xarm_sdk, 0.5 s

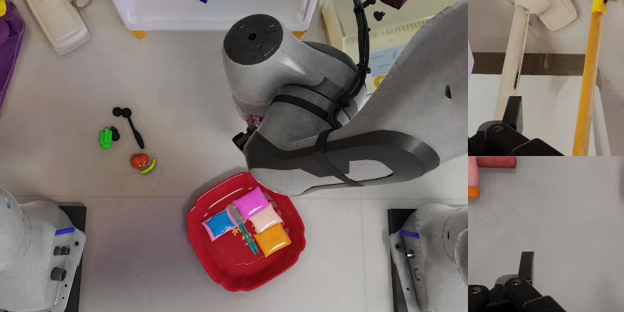R 189 -66 75, -8 -14 -99, -65 75 -5, 70. L 350 446 416, 51 0 -86, -2 100 -2, 89. Camera -13 -4 860, 21 1 -98, 1 -100 -1
right.set_servo_cartesian([189.3, -65.7, 75.2, -177.1, -8.6, -139.5])
right.set_gripper_position(672)
left.set_servo_cartesian([350.5, 446.2, 415.8, -178.9, 30.4, -178.2])
left.set_gripper_position(849)

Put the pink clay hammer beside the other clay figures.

right.set_servo_cartesian([207.7, -123.7, 66.7, -178.8, -14.5, -137.3])
right.set_gripper_position(671)
